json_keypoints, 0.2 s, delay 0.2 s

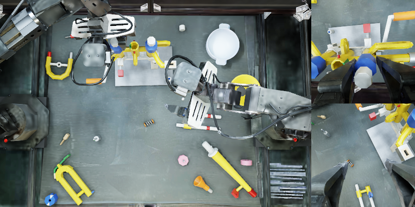R 74 -59 276, 16 66 -74, 93 -34 -10, 62. L 205 93 244, -25 -13 -96, -1 99 -13, 33. Camera 1 -5 857, 8 -2 -100, 0 -100 2
{"right": {"points": [55.2, -137.6, 364.2, 36.0, -44.7, 280.0, 112.9, -72.8, 271.6]}, "left": {"points": [234.9, 108.9, 359.4, 205.2, 119.4, 240.6, 205.6, 66.5, 247.8]}}

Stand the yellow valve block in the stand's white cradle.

{"right": {"points": [55.2, -137.7, 363.9, 37.8, -45.4, 279.6, 111.1, -72.2, 271.7]}, "left": {"points": [235.7, 109.4, 357.3, 205.7, 103.0, 240.9, 205.8, 83.2, 243.7]}}
